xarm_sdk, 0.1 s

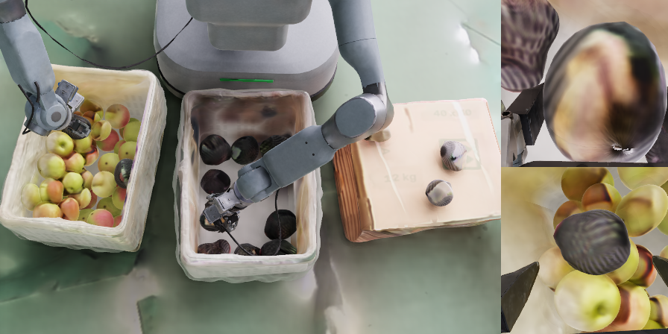R 194 -504 218, -29 -5 -96, 43 88 -18, 98. L 441 -90 100, 11 -40 -91, -83 -55 14, 75. Camera 933 -4 1924, -34 1 -94, -2 100 2
right.set_servo_cartesian([194.1, -503.7, 217.7, -169.3, -13.5, 151.4])
right.set_gripper_position(821)
left.set_servo_cartesian([440.7, -89.7, 100.0, 171.1, -22.9, -53.0])
left.set_gripper_position(629)

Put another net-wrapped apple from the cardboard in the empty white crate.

right.set_servo_cartesian([192.9, -505.1, 213.9, -169.2, -13.4, 151.7])
left.set_servo_cartesian([440.5, -89.8, 97.2, 171.1, -22.8, -53.0])
left.set_gripper_position(281)
